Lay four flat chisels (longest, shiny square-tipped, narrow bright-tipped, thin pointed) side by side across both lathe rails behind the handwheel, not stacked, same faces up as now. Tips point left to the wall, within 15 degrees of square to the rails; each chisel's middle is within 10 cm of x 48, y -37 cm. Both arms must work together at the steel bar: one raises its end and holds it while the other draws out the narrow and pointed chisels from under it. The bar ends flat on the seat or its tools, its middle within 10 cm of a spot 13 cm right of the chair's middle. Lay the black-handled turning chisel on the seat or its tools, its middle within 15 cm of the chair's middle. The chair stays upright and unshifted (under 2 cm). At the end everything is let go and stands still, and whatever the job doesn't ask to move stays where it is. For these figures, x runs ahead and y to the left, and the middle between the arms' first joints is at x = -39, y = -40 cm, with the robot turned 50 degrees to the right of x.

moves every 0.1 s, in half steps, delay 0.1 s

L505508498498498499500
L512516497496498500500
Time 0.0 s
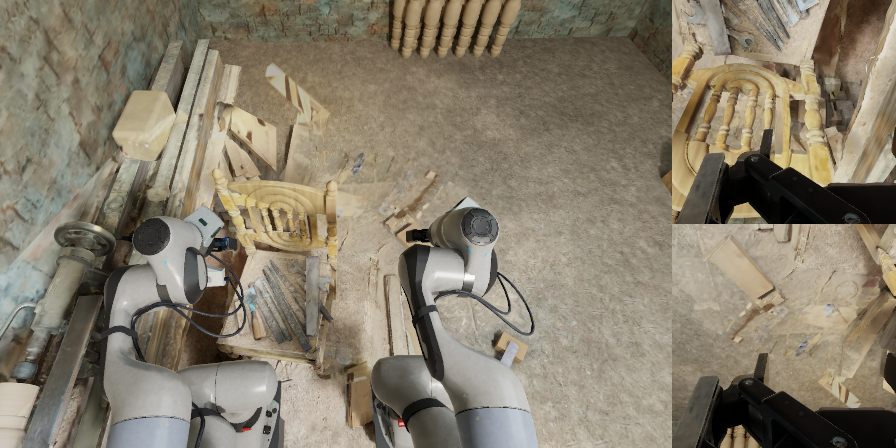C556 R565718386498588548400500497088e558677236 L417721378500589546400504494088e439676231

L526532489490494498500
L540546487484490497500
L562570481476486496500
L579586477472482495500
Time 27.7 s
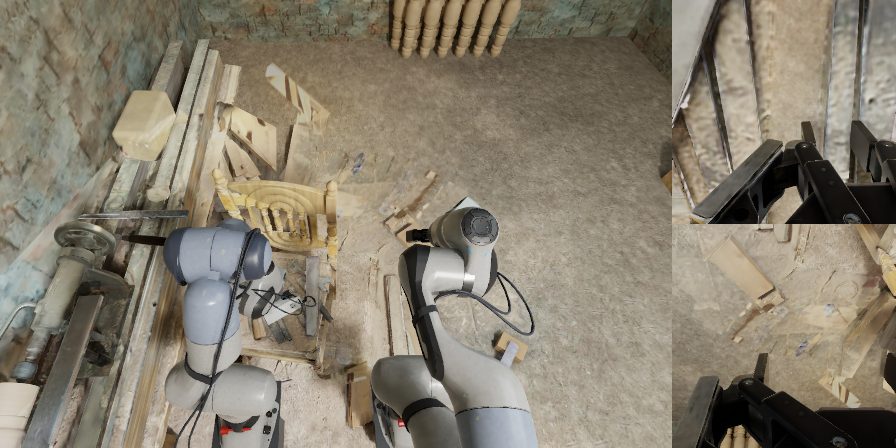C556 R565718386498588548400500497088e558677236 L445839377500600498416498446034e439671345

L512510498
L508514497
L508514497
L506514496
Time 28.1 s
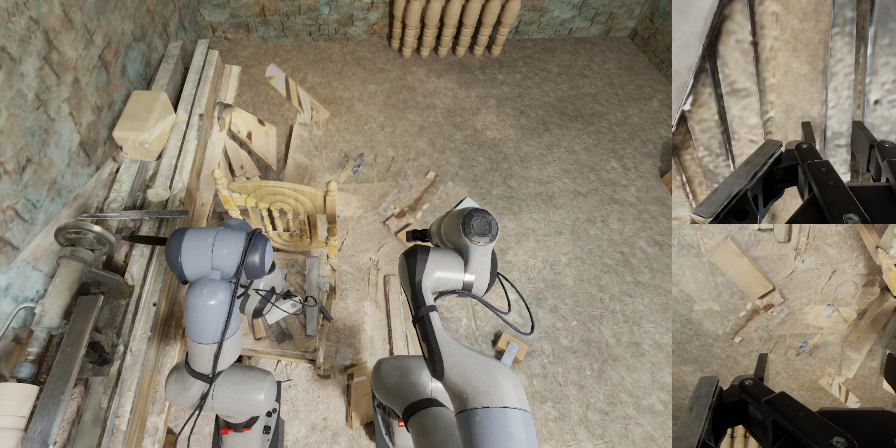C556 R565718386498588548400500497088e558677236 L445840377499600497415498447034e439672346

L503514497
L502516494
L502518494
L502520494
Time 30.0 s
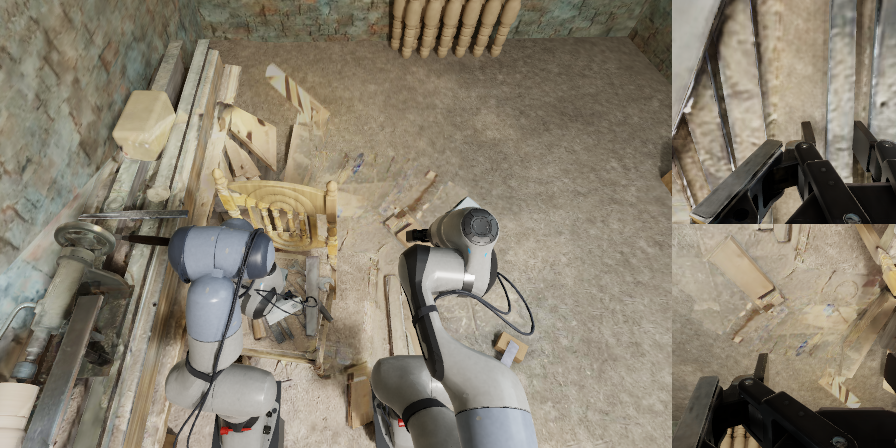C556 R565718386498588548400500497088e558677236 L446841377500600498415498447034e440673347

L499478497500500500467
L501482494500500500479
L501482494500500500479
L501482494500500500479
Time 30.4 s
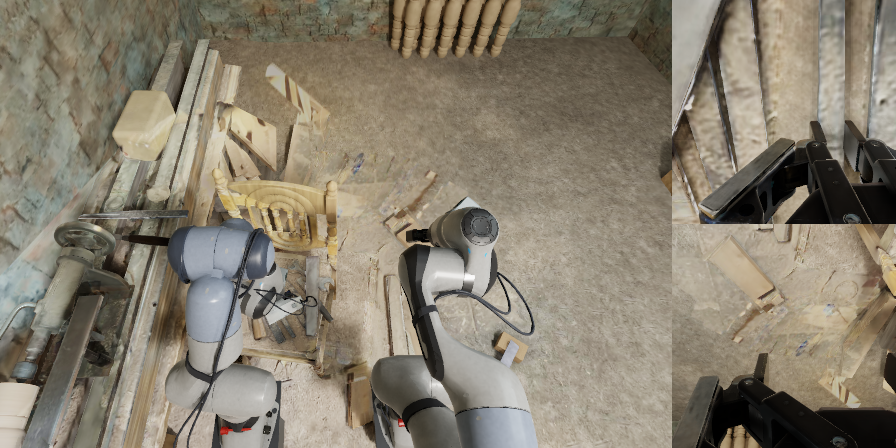C556 R565718386498588548400500497088e558677236 L446840378500600498415498447021e440672346

L501482494
L502486496
L501490498
L498496499
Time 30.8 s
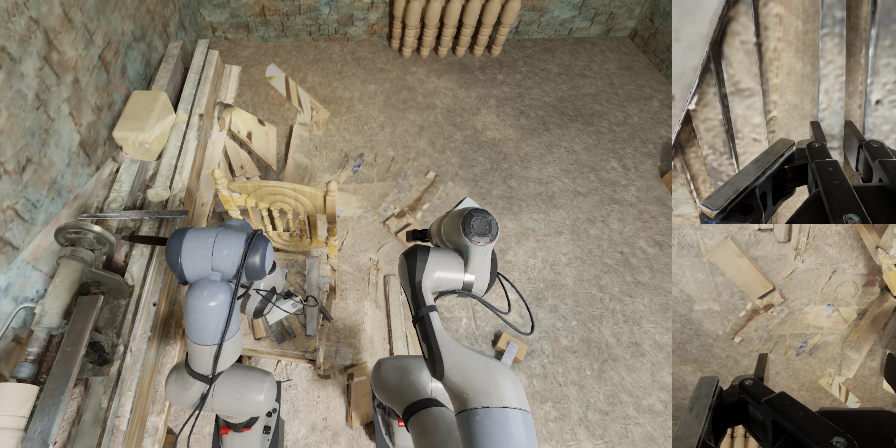C556 R565718386498588548400500497088e558677236 L446838377499600498416498446021e440670344

L498492499
L497486501
L492464503
L487440505
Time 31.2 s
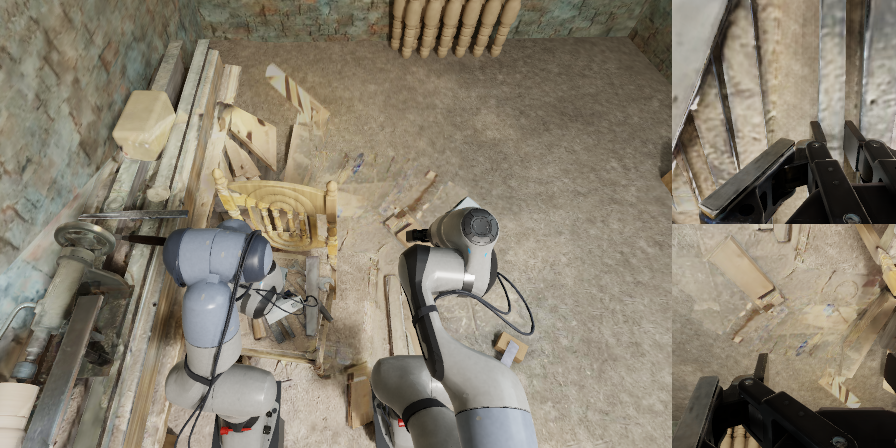C556 R565718386498588548400500497088e558677236 L446837376499600497415498447021e439669342

L463410506
L444388504503496499490
L418366509504496500490
L401354512506494501490
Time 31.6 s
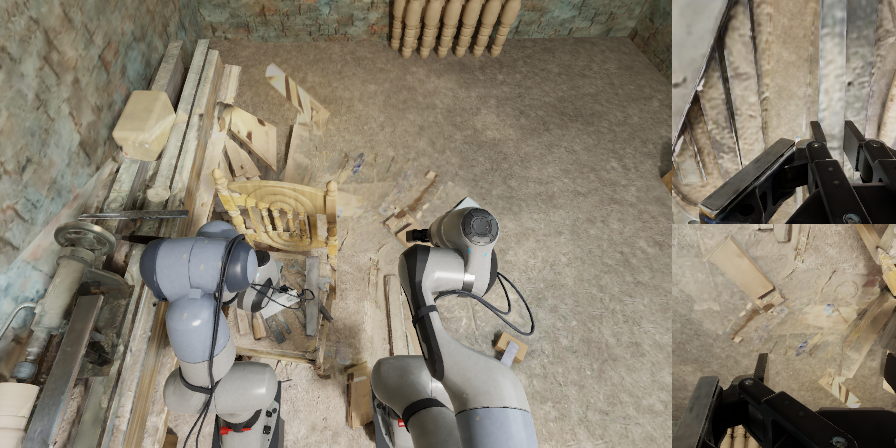C556 R565718386498588548400500497088e558677236 L442826377500600496416498446021e434661330

L394350524508496501490
L397350539507496503490
L406354558507496503490
L411358575506496502490
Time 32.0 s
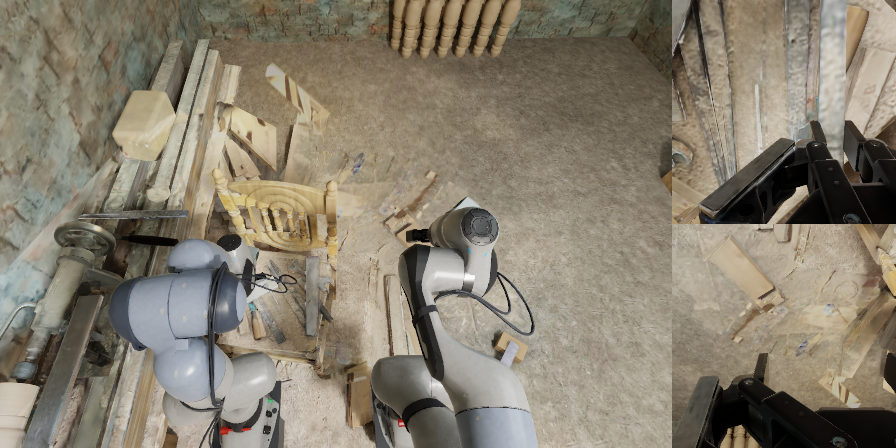C556 R565718386498588548400500497088e558677236 L425805379501600497417499444021e434652307

L410362594506496501490
L407364606504496500490
L403368611503494499490
L397370613
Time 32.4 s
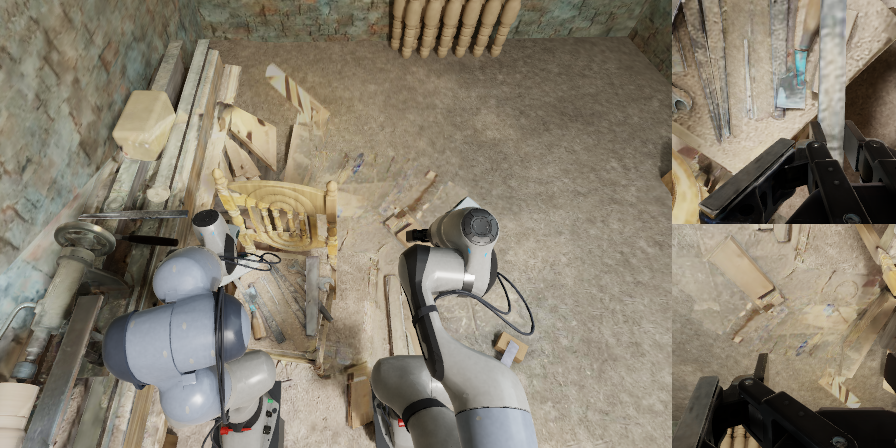C556 R565718386498588548400500497088e558677236 L412781389500600499418500442021e438650294

L391374612502494501490
L385376612501494503490
L370390612498488504490
L355404614496482505490
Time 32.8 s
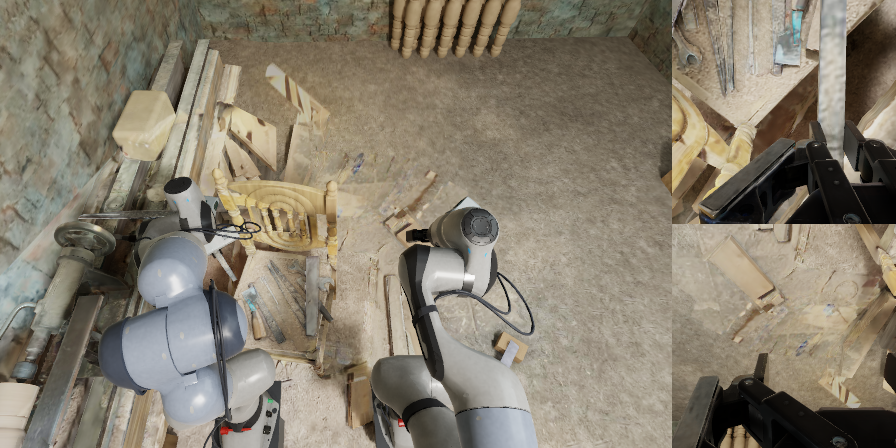C556 R565718386498588548400500497088e558677236 L400760400502600501421502439021e436650296

L332432613493468506490
L315454612491458507490
L300486606488444508490
L294506601488434508490
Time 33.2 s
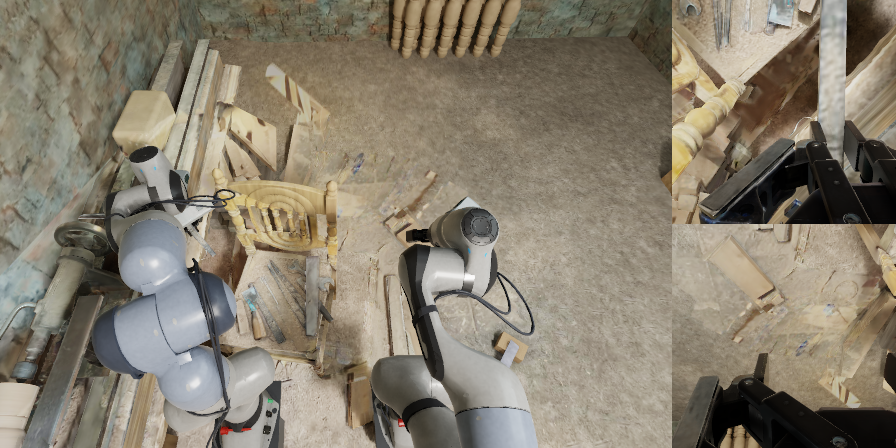C556 R565718386498588548400500497088e558677236 L380747411502600501431502427021e428652305

L292526594485428509490
L291536587485426511490
L291540583484424513490
L292542581484424513490
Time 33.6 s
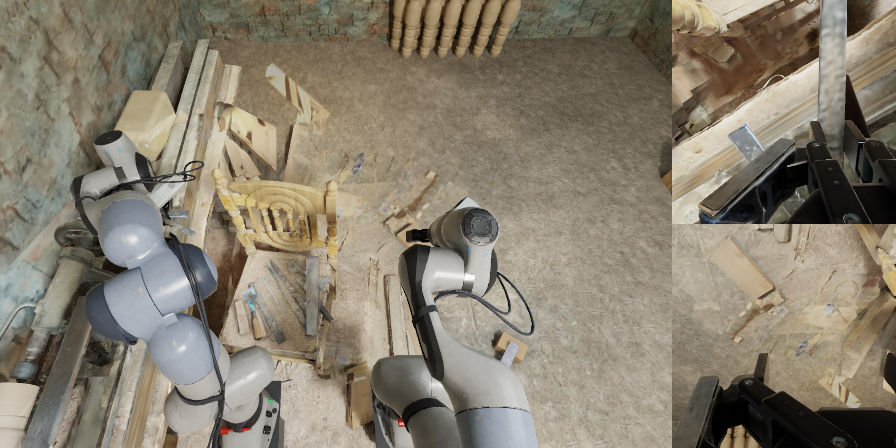C556 R565718386498588548400500497088e558677236 L356748419504600497460499408021e416659321

L301550574484428513490
L312560568484432513490
L354580553486450512490
L392596539491464511490
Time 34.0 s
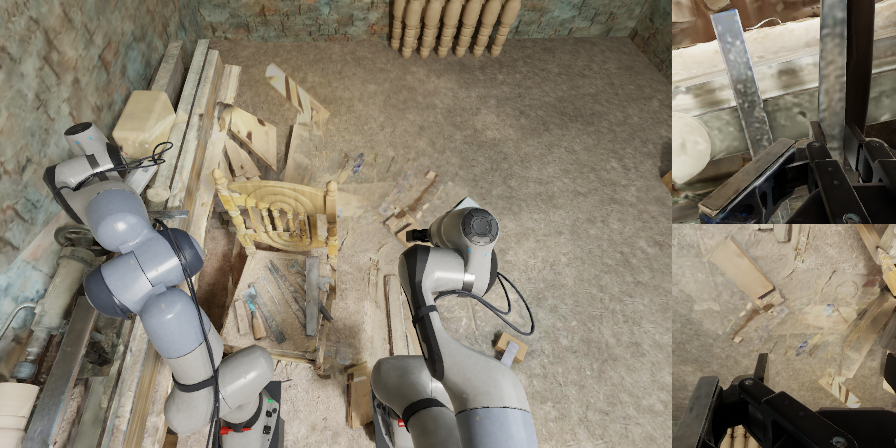C556 R565718386498588548400500497088e558677236 L336751425504600493488494401021e405669333

L430590527492478509490
L453574519493484510490
L462554518495488511490
L462544517497490512490
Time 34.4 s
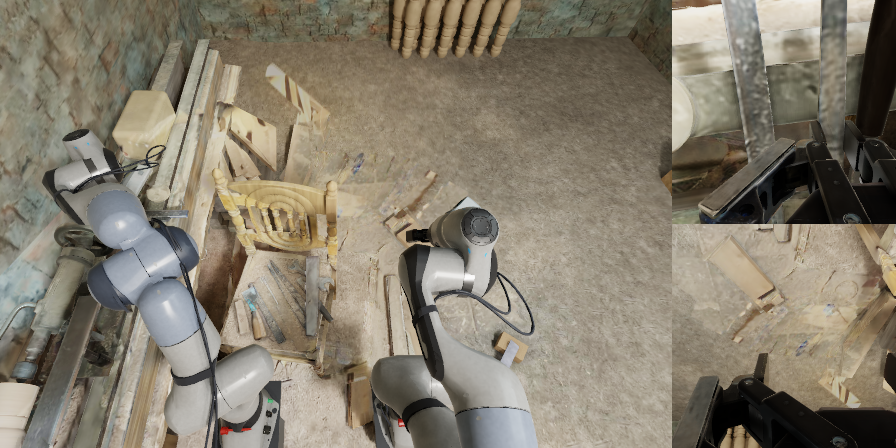C556 R565718386498588548400500497088e558677236 L329761427505599490496490401021e399677340

L465544516497490512490
L466548514498490510490
L466552514498490510490
L467556512496490509490
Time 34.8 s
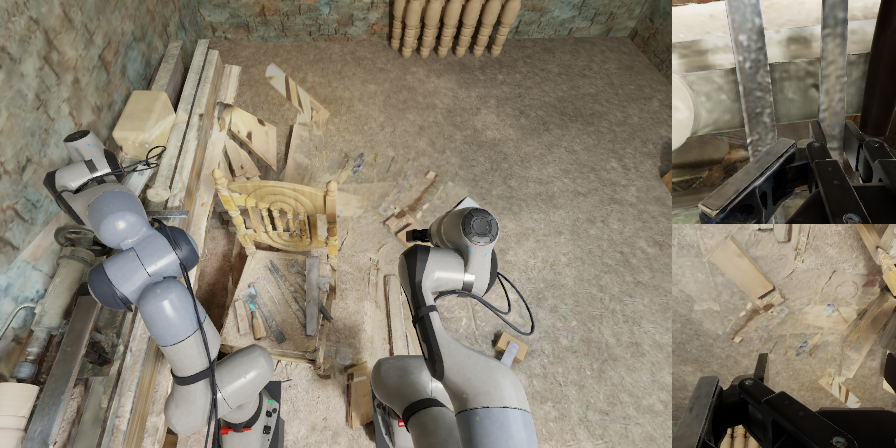C556 R565718386498588548400500497088e558677236 L329762427504599491497491400021e399678340

L467556512496490509490
L467556510496492509490
L467556512498492510490
L469556511498492510490
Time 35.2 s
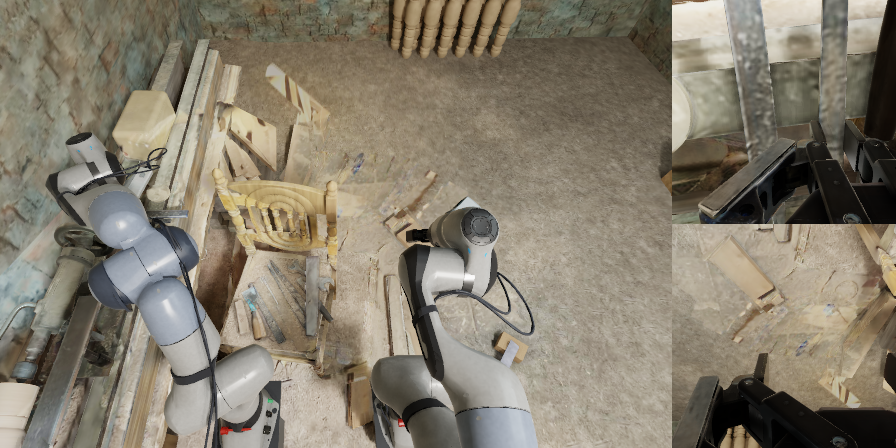C556 R565718386498588548400500497088e558677236 L328764428504599491497491400021e399678341

L469554511498492510490
L470554509496492509490
L469552511496492509490
L469552511496492509490
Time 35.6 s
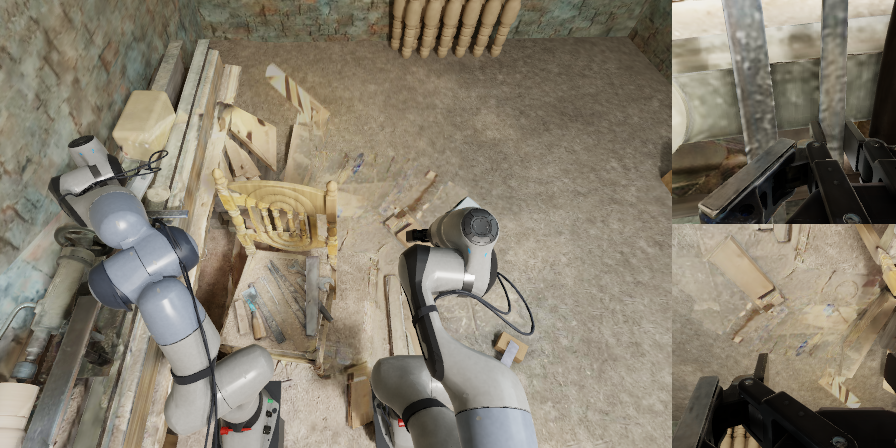C556 R565718386498588548400500497088e558677236 L328767427504599491497491400021e399679341

L469548511498492510490
L469546511498492510490
L469542511498492510490
L470538509496492509490
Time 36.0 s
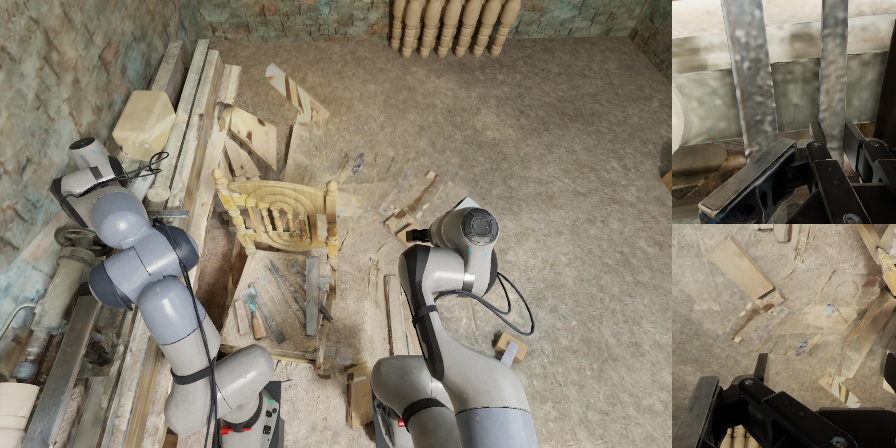C556 R565718386498588548400500497088e558677236 L328768428504599491497491400021e398679341

L470538509496492509490
L470538509496492509490
L472534510496492509490
L479526508497496507490
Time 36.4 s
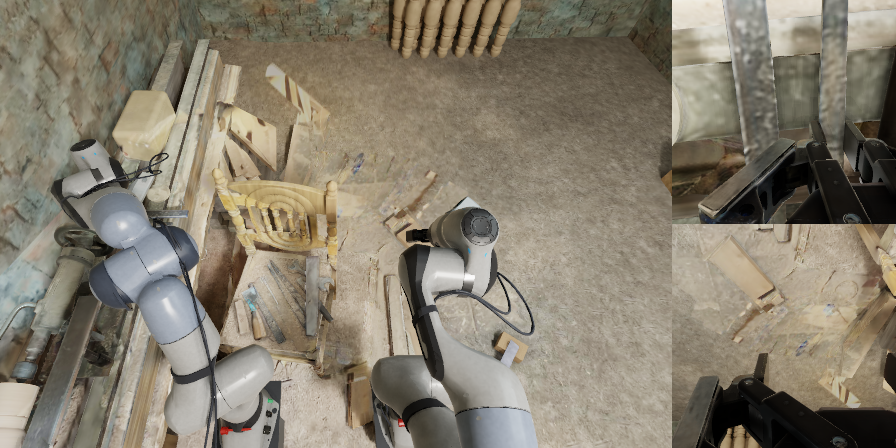C556 R565718386498588548400500497088e558677236 L327770428503600491499491400021e398680342

L486514507496498505490
L490508502
L491508501
L493508497
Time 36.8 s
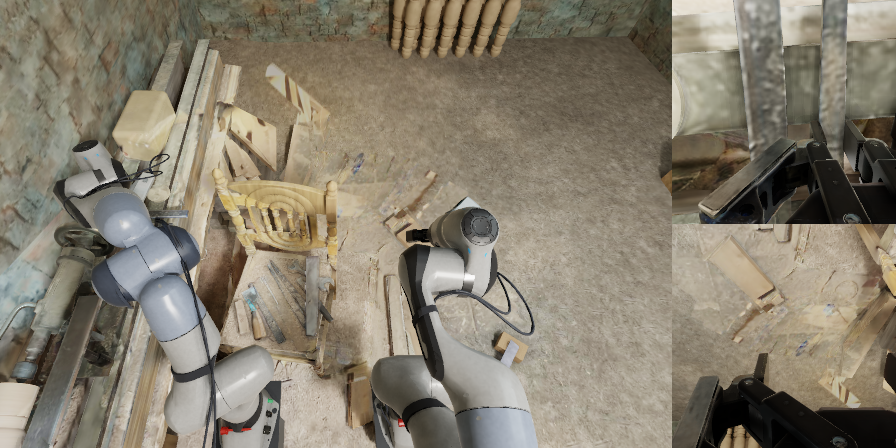C556 R565718386498588548400500497088e558677236 L325772429501600491501491400021e398682343

L494506498
L495506496
L495506496
L497506497
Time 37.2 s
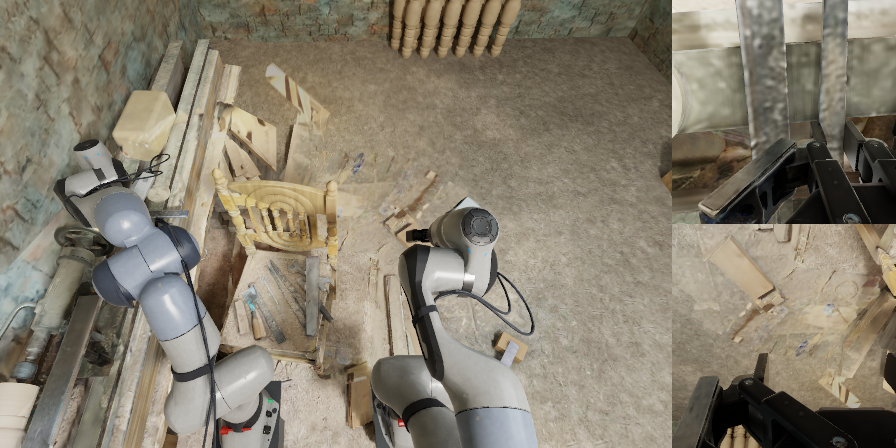C556 R565718386498588548400500497088e558677236 L325772429501599490501490401021e398682344

L498506495
L498506495
L498506495
L500500496
L502492496
L502492496500500500514
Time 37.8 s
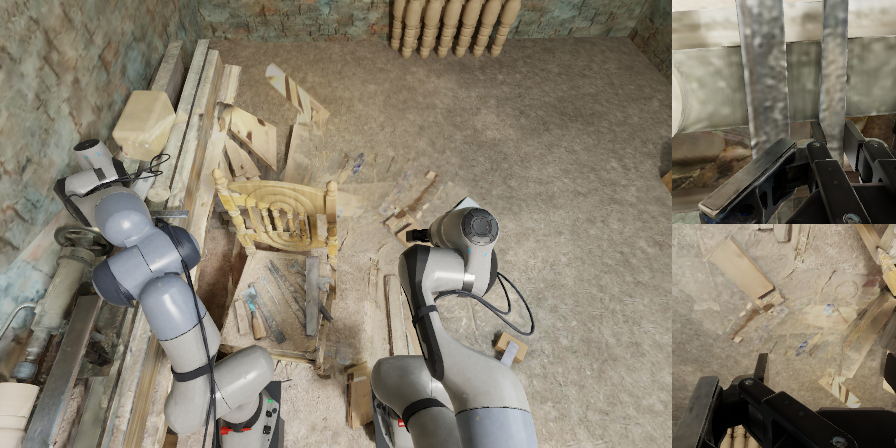C556 R565718386498588548400500497088e558677236 L325772429501599490501490401021e397682344

L502492496500500500508
L502492496500500500508
L503492497
L504490500
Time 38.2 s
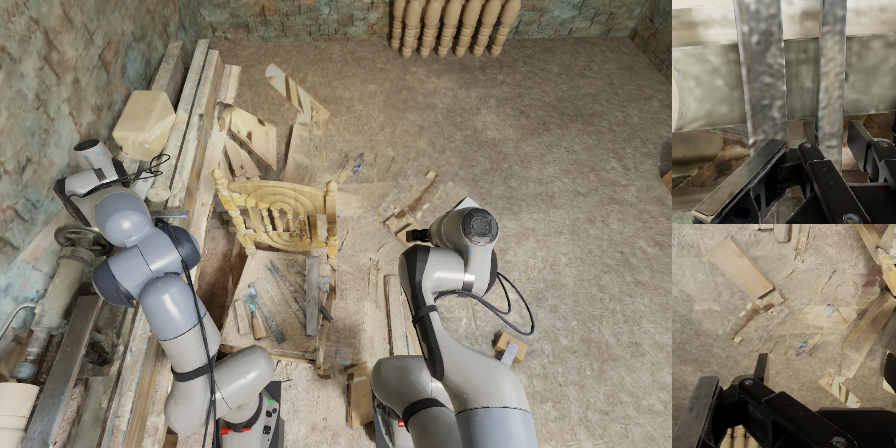C556 R565718386498588548400500497088e558677236 L324772429500599489501489401029e397682344

L504490500
L504492500
L507494499
L508496497
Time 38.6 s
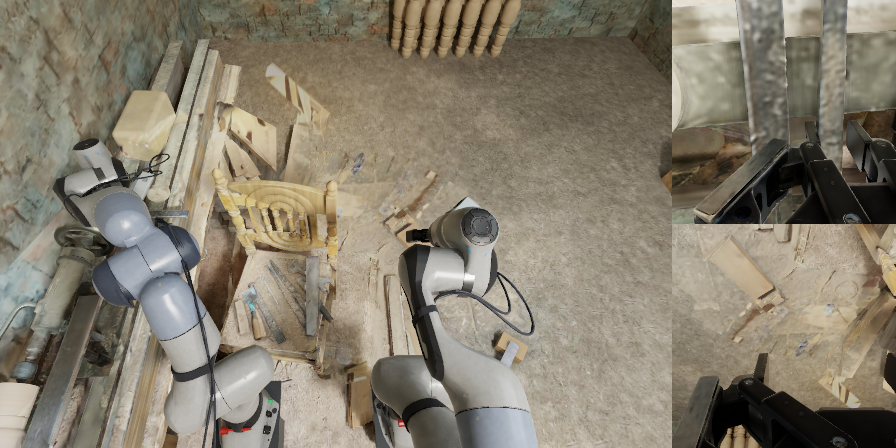C556 R565718386498588548400500497088e558677236 L324771429500599490501490401029e397682344

L508496497
L506496496
L506496496
L505490498
L504484500
L504466502
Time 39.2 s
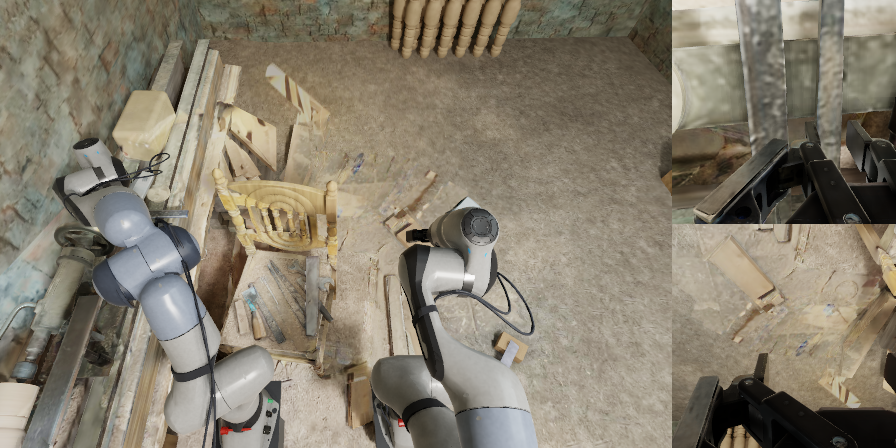C556 R565718386498588548400500497088e558677236 L325770429500599489501489401029e398682344

L500450504
L508428501500502500500
L518412494500504500500
L547422466497512501513
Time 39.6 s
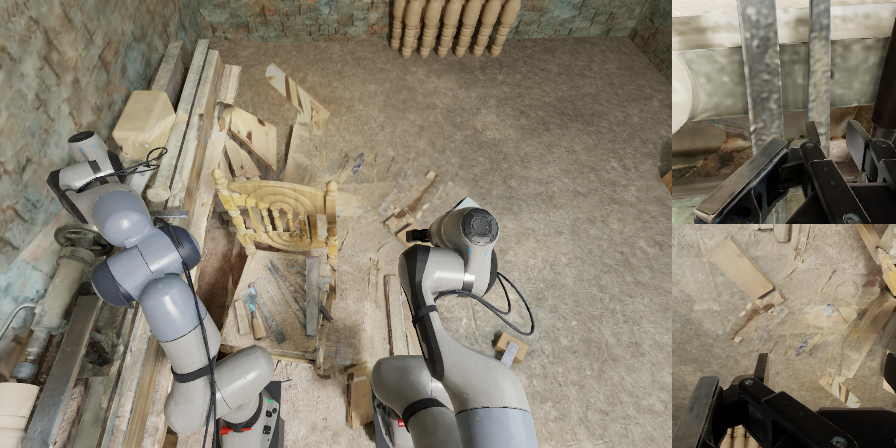C556 R565718386498588548400500497088e558677236 L326761429501599489501489401029e400679341

L574440438496518500513
L589470418496524500519
L595492406494526499508
L571524420497520501508
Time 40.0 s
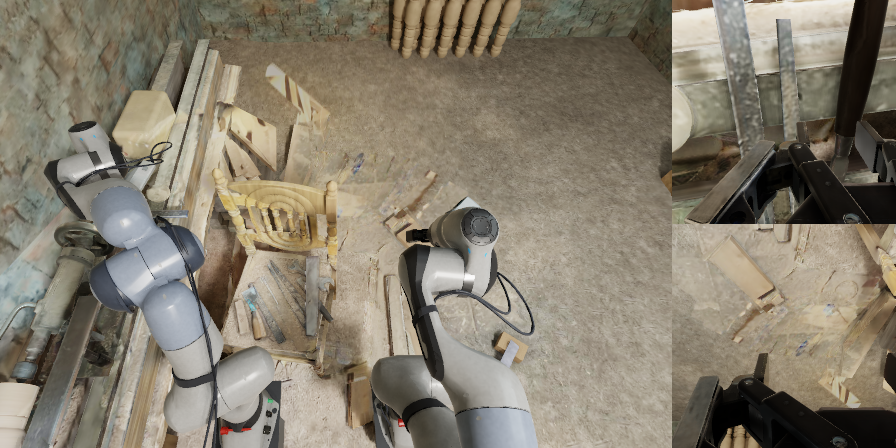C556 R565718386498588548400500497088e558677236 L335753423500599487495487401045e405671336

L549546436499516502500
L525552461502512501500
L509548478502510501500
L499532491502508501500
